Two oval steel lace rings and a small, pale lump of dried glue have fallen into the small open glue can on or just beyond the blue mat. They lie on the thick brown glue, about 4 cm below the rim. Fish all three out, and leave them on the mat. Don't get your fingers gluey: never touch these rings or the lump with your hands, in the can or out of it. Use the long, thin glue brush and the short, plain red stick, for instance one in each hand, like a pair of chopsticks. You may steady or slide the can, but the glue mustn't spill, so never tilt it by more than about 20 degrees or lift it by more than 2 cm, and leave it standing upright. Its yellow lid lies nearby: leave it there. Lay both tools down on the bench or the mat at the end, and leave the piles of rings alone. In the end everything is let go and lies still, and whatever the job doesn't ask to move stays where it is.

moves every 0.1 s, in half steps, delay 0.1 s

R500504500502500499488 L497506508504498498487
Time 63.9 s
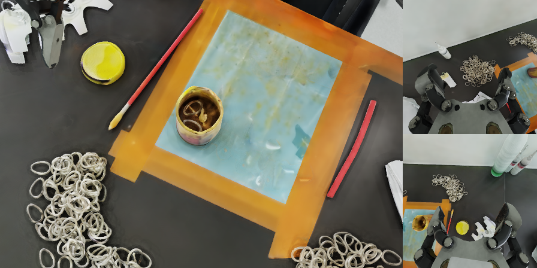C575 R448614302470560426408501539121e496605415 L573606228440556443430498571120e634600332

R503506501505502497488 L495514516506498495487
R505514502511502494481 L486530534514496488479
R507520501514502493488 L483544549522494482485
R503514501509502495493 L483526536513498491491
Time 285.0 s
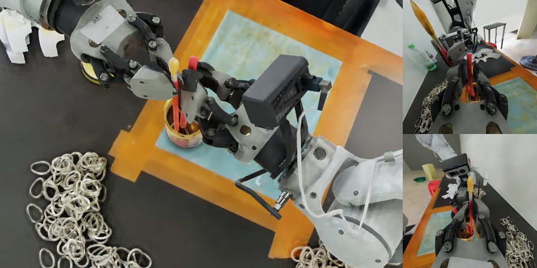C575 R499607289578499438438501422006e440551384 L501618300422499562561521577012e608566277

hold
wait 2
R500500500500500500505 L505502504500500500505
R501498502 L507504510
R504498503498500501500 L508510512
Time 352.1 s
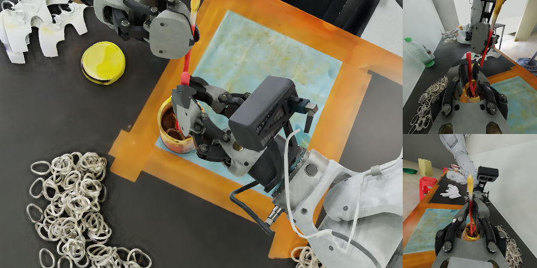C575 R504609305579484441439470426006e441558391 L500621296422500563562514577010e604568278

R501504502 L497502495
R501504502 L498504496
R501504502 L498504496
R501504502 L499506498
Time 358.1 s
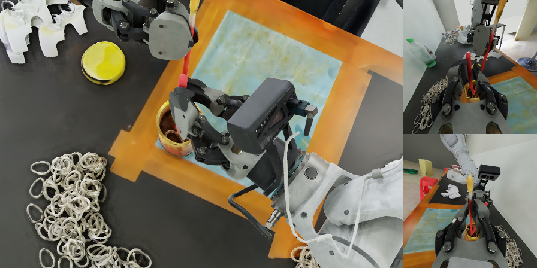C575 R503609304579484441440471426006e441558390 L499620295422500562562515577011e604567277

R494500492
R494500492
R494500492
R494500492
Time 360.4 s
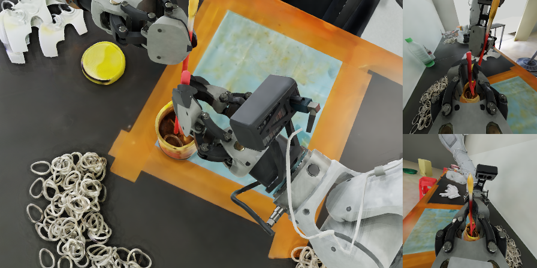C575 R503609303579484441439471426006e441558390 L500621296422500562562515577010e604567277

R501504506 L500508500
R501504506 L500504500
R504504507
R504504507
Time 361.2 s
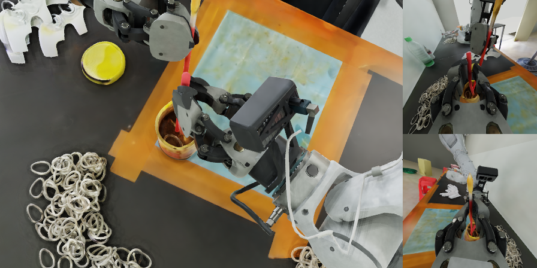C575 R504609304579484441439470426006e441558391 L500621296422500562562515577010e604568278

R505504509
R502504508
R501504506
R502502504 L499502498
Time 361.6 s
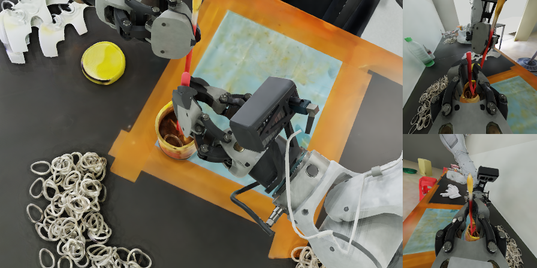C575 R504609305579484441439470426006e441558391 L500621296422500562562515577010e604568278

R502502504 L499504498
R502502504 L502506499
R500502504 L503506501
R499502503 L503506501
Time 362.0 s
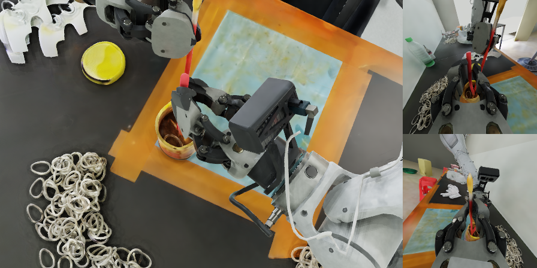C575 R504609305579484441439470426006e441558391 L500621296422500562562515577010e603568278

R501504502 L503506501
L503506501
L503506501
L503506501
L501506502
L501506502
L503506501
L503504501
L503504501
L503504501
L502504499
L502504499
R500498500 L502502499
R497492499 L502500499
R495492496
R493494490 L501500497
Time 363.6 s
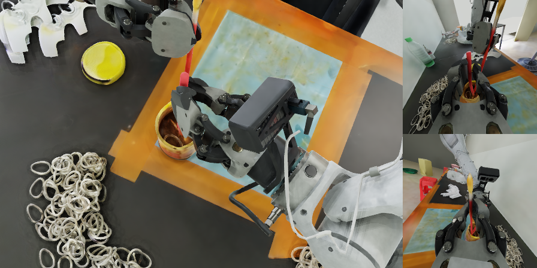C575 R504609305579485441440471426006e441558391 L500621296422500562562515577010e603568278

R493494486 L500500496
R492496484 L500500496
R492498488 L499500494
R494500492 L497500495
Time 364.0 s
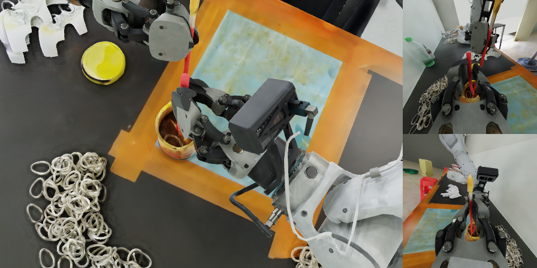C575 R503609304580485441440471426006e441558390 L500621296422500562562515577010e603568278

R495504496 L498500496
R495506496 L498500496
R498504496 L498500496
R498504496 L497500495
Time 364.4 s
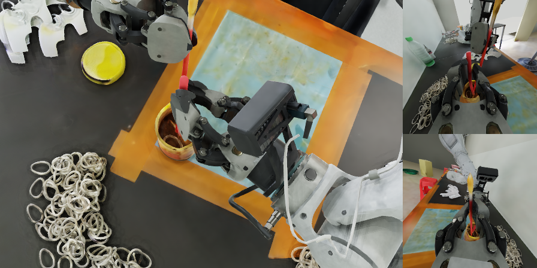C575 R503609304580484442440471426006e441558390 L500621295422500562562515577010e603568278

R496504497 L497500495
R496504497 L497500495
R496504497 L498500496
R496504497 L498500496
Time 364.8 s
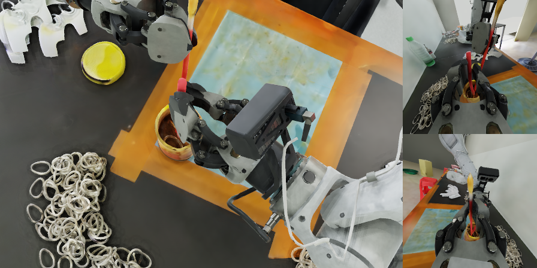C575 R503609304580484441440471426006e441558390 L499621294422500562562515577010e602568278

R496504497 L498502496
R496504497
R496504497 L500504500
R496504497 L501506502
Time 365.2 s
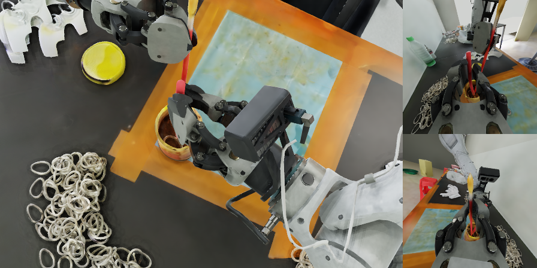C575 R503609304580484441440471426006e441558390 L499621294422500562562515577010e602568278

R496504497 L501504502
R496504497 L501504502
R496504497 L501504502
R496504497 L501504502
R496504497 L501504502
R496504497 L501504502
R496504497 L503504501
R496504497 L503504501
R496504497 L501504502
R496504497 L501504502
R496504497 L501504502
R496504497 L502504499
R496504497 L502504499
R496498497 L501504502
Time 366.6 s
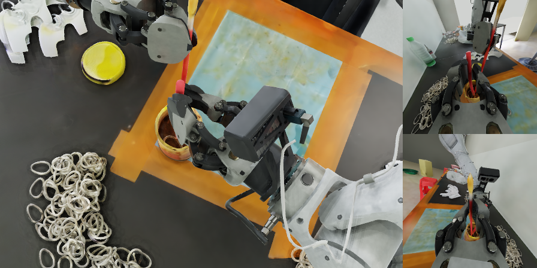C575 R503609304580484441440471426006e441558390 L499621294422500562562515577010e601568278

R496494497 L501504502
R495494496 L501504502
R493494495 L501504502
R492496493 L501504502
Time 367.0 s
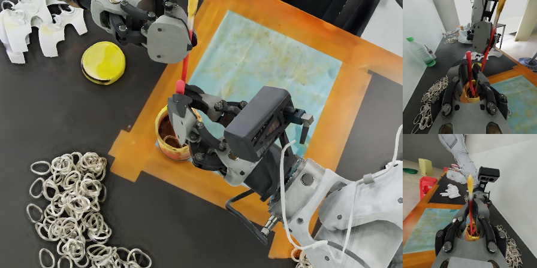C575 R503609304580485441440471426006e441558390 L499621294422500562562515577010e601568278

R491496491 L501504502
R494498492 L501504502
R495502494 L501504502
R495504496 L501504502
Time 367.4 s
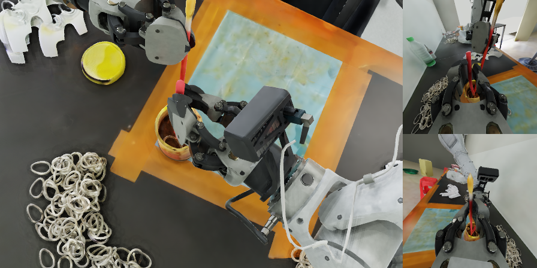C575 R502609303580485441440471426006e441558390 L499621294422500562562515577010e601568278

R495506496 L501504502
R496506497 L501504502
R500504500 L501504502
R500504500 L500504500
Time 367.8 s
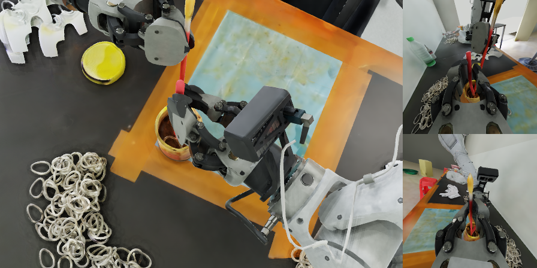C575 R502609303579484441440471426006e441559389 L499621294422500562562515577010e601568279

R498504501 L498504496
R497504499 L501502497
R497504499
R497504499 L502500499
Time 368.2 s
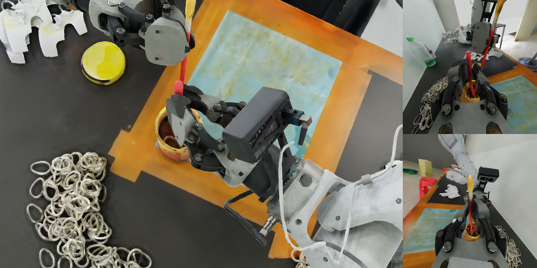C575 R503609303579484441439471426006e441559389 L499622294422500563562515577010e601568279

R497504499
R497504499 L501498497
R497504499 L500496496
R497504499 L500496496
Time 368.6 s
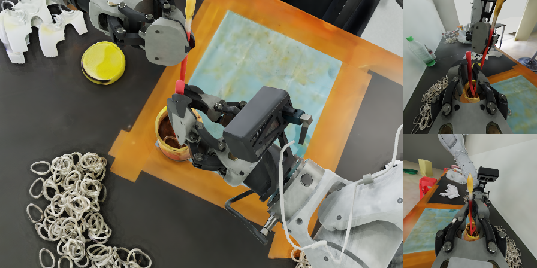C575 R503609303579484441439471426006e441559389 L499622294422500563562515577010e601568278

R497504499 L498494496
R497504499 L498494496
R497504499 L498492496
R497504499 L500490496
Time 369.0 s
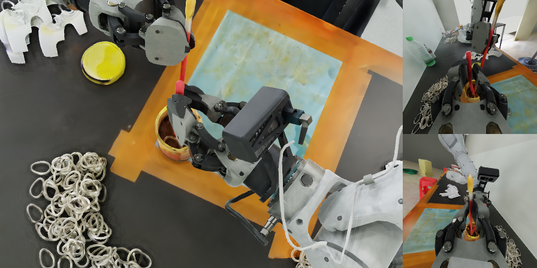C575 R503609303579484441439471426006e441559389 L499622294422501563562515577010e601568278

R497504499 L498490496
R497504499 L498488496
R497504499 L496488497
R497504499 L496486497
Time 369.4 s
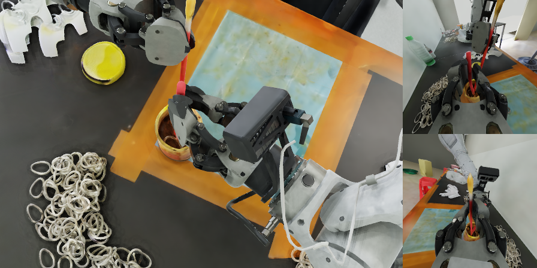C575 R503609303579484441439471426006e441559389 L499622294422502563562515577010e602568278

R497504499 L496484497
R497504499 L496486497
R497504499 L496486497
R497504499 L495486498
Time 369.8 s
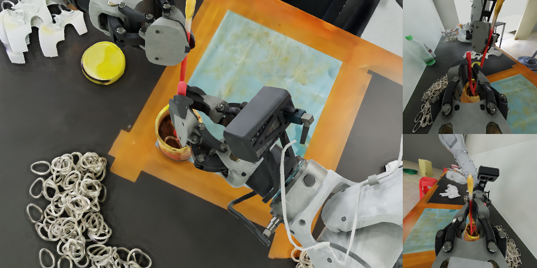C575 R503609303579484441439471426006e441559389 L499621293422502563562514577010e602567278

R497504499 L495486498
R497504499 L496488497
R497504499 L497490499
R497504499 L497494499
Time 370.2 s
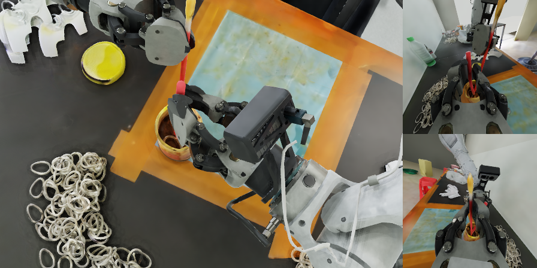C575 R503609303579484441439471426006e441559389 L499620293422501563562515577011e602567278

R497504499
R497504499
R497504499
R497504499
R497504499
R497504499
hold
R497502499
hold
hold
R497500499
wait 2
R496498497
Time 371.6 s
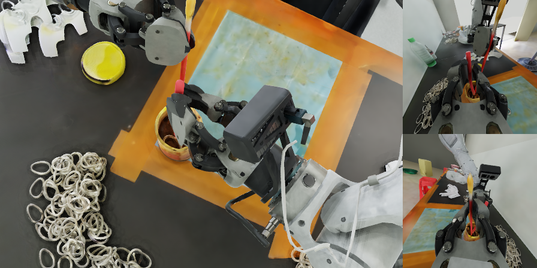C575 R503609303579484441439471426006e441558390 L499620293422500562562515577011e602567278

R496498497
R495496498
R496496500
R497494499
R497496499
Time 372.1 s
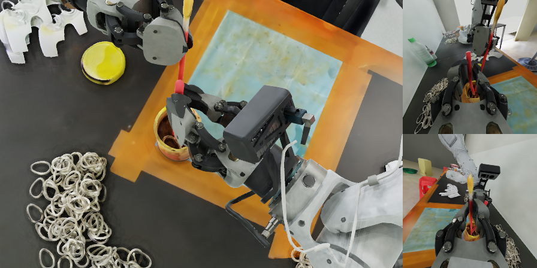C575 R502609303579485441439471426006e441558390 L499619293422500562562515577011e602567278

R499496498
R499496498
R500496500
R500496500
R499496498
R500496500
R500496500
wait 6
R498498496
R497498495
R496498493
R498498492
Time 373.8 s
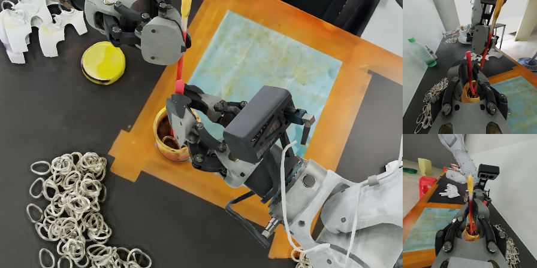C575 R501609303579485441439471426006e441558390 L499620293422500562562515577010e602567278

R498498492
R497500495
R497500495
R497500495
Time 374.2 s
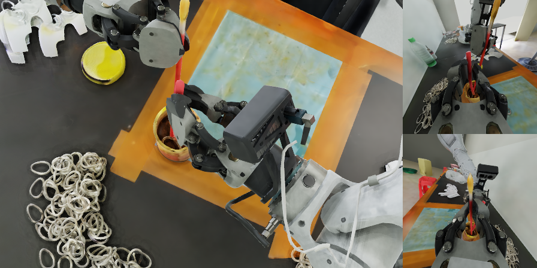C575 R501609302579485441439471426006e441558389 L499620293422500562562515577010e602567278

R499500494
R499500494
R499498494
R497498495
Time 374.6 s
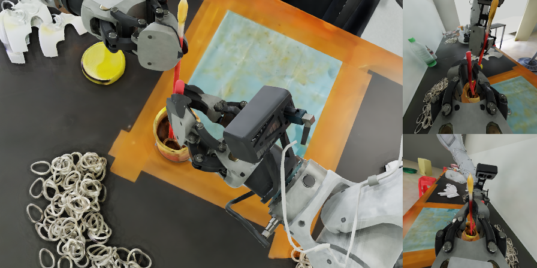C575 R501609301579485441439471426006e441558389 L499620293422500562562515577010e602567278

R498500496
hold
hold
hold
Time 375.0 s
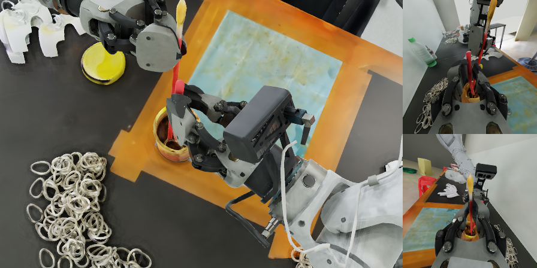C575 R500609301579485441439471426006e441558388 L499620293422500562562515577010e602567277

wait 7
L500502500499498498500
L501504502
L503502501498498501500
L501502502
L501504502498498501500
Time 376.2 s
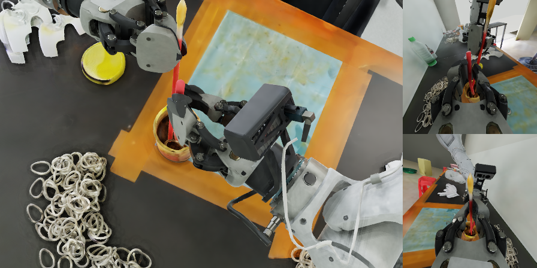C575 R500609301579485441439471426006e441558388 L499620293421501562561515578010e603567277

L501506502
L502506504497496504500
L502504504496494505500
L505504504496496502500
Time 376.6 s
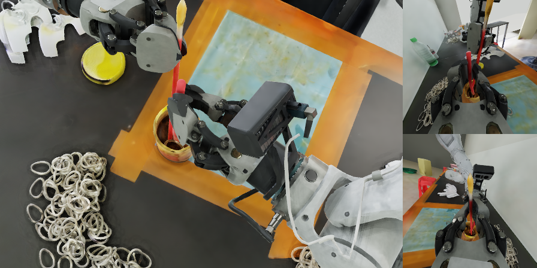C575 R500609301579485441439471426006e441558388 L499621294420501560559519579010e604567277

L505504504496496502500
L501502502496494502500
L501502502499494503500
hold
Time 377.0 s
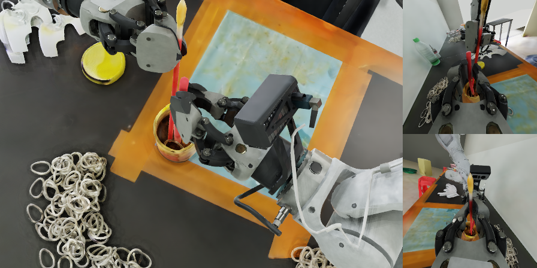C575 R500609301579485441439471426006e441558388 L499622294418501557556522580010e607568277

L501500502500494500500
L500500500498494501500
L501500502499494503500
hold
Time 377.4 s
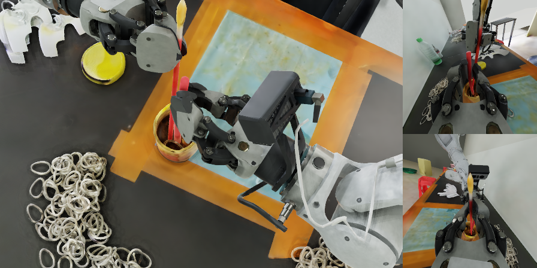C575 R500609301579485441439471426006e441558388 L499622294416500554553523582010e609568277

hold
hold
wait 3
R502498504
R501498506
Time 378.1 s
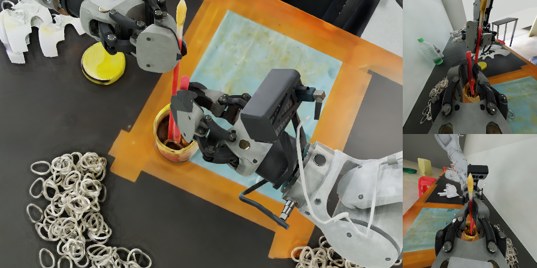C575 R501609301579485441439471426006e441558389 L499622294415500553552523582010e609568277

R502500508
R500502509
R496494502504498498495
R493486495509496495495
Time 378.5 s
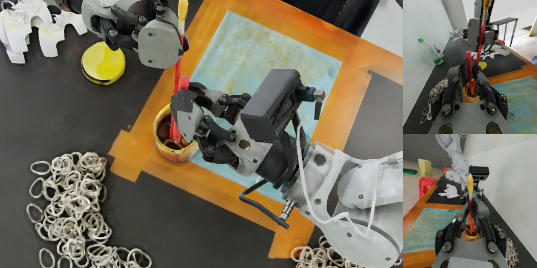C575 R501608302580485441440472425006e441557389 L499622294415500553552523582010e609568277

R489482488510496497495
R487482489510496497495
R485482481513494495495
R481484472517494493495
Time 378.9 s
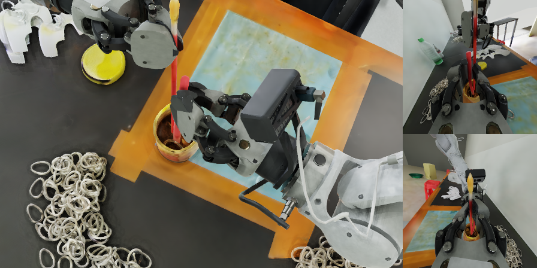C575 R499604299581486443442482421006e440555388 L499622294415500553552523582010e609568277

R479482464517496493495
R479484464517496493495
R482488464515496494495
R483494464513496495495
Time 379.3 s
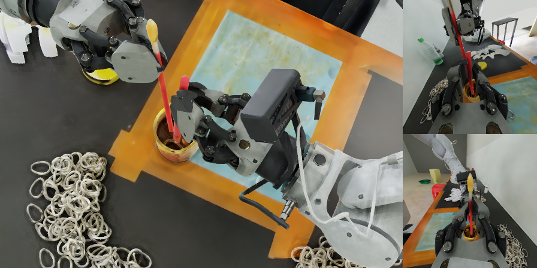C575 R495601292582489445444496417006e441554384 L499622294415500553552523582010e609568277

R487498466511496494495e509510475
R487500471509496495495e509510478
R491502478510496497495
R498502483506498499495
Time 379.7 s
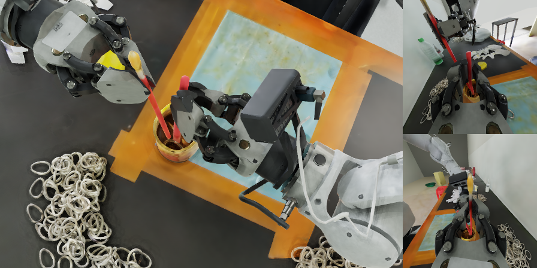C575 R492601287584490446447505416006e442554379 L499622294415500553552523582010e609568277

R503502485504500503495
R507502487
R507500487504500503495
R507502487
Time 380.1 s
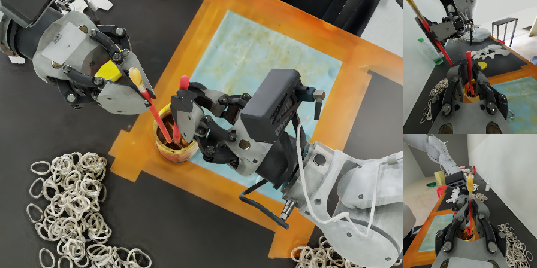C575 R493602284584492446446507416006e443554377 L499622294415500553552523582010e609568277

R508500489504500503495
R503502494
Re501490488
Re502492490
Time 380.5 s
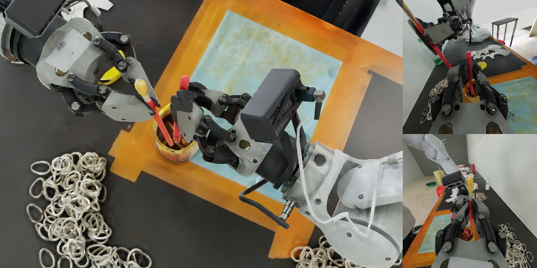C575 R494602282584493446446508416006e443553376 L499622294415500553552523582010e609568277

hold
hold
hold
R504506498501500502495
R508510494502498504495
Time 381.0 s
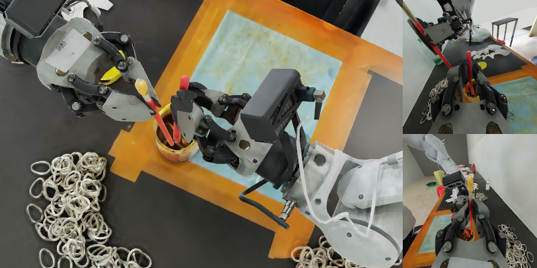C575 R494602282584494446446507416006e443553375 L499622294415500553552523582010e609568277

R511510494505498504495
R511512494505500504495
R508510498
R506510499501498502495
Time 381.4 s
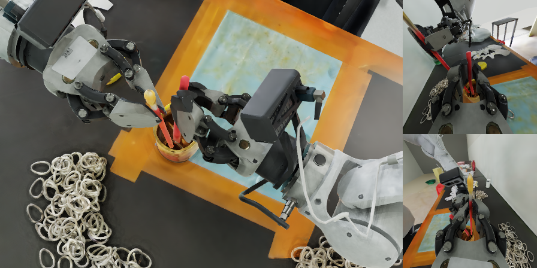C575 R496604281584497446446507416006e444553374 L499622294415500553552523582010e609568277

R504512500 L498500501
R504512500503500501495
R505514502e503494489
R505514502e504494487 L499500503497500499500
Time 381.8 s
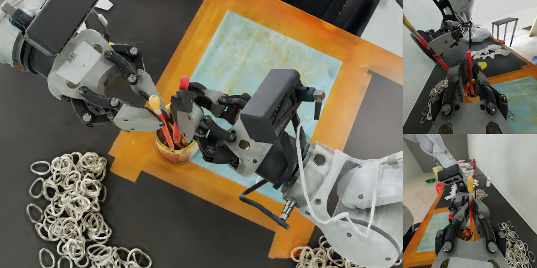C575 R496606281584499446446508416006e444553373 L499622294415500553552523582010e609568277

R504508503 L498500501
R501502502
R501498502
R502498504
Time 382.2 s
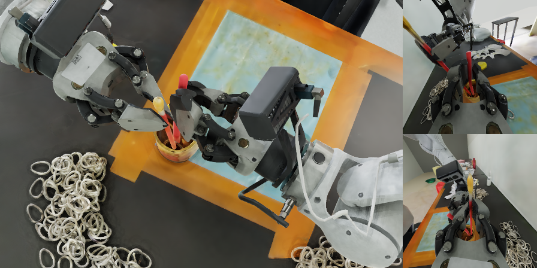C575 R497607281584499446447508416006e445552372 L499622295415501553552523582010e609568277

R502500504 L499500498
R503500505
R502502504
hold
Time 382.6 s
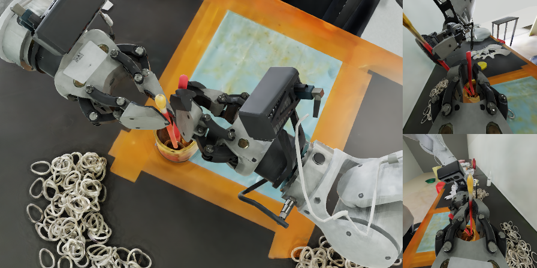C575 R497607281584499446446508416006e445552372 L499622295415501553552523582010e609568277

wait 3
R500502504 L499500498
L498500496
hold
R502500504 L498500496
R502498504 L499498498
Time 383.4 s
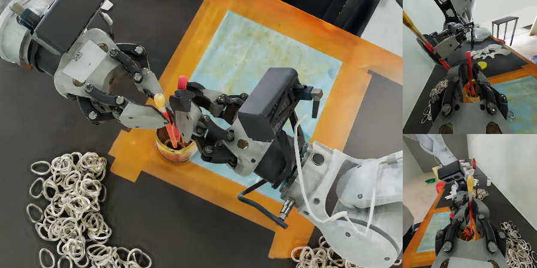C575 R497607282584499446446508416006e444552372 L499622294416501553552523582011e609568277

R502496504 L499496498
R501496502 L502494499
R500496500 L502494499
R499494503 L502492499
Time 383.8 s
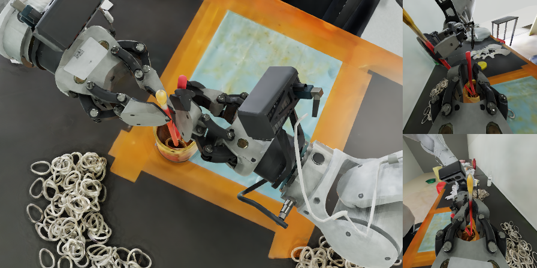C575 R498606282584499446447508416006e444551373 L499621295416502554552523582011e609567277

R499492503e497482499 L500488500
R499490503e497482499 L500488500
R504490503 L500486500
R504488503 L500486500
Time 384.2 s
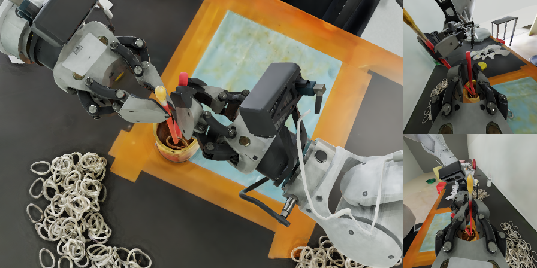C575 R498605283584499446447508416006e444549373 L499620295416502554553523582011e611567276

R501486502 L500484500
R501486502 L501482502
R501486502 L501482502
R501492502 L500488500
